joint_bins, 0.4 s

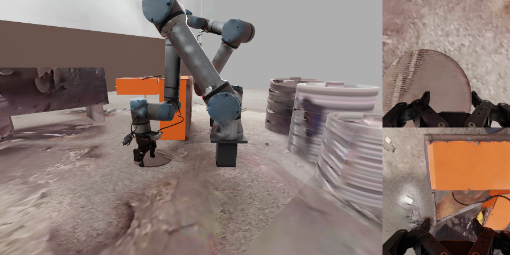R joints 44 -127 111 -94 -70 -42, 371 -384 562, 47 1 -88, 0 100 1, 88. L joints 76 -55 140 -174 -95 7, 390 339 4, -3 -8 -100, 34 94 -9, 88. Camera 128 1172 453, 5 -95 -30, -100 -5 0

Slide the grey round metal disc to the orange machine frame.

128 128 128 128 128 128 255 117 128 132 123 128 117 255
